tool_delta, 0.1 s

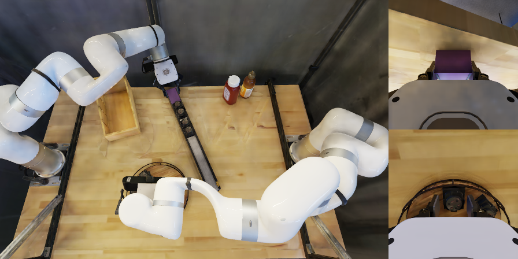R -147 827 49, 0 100 0, -100 0 1, 48. L -113 862 606, 25 74 -62, 93 0 37, 54. Camera 890, -1 90 43, 100 1 0

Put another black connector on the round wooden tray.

R496499473500500500501 L500500500500500500458
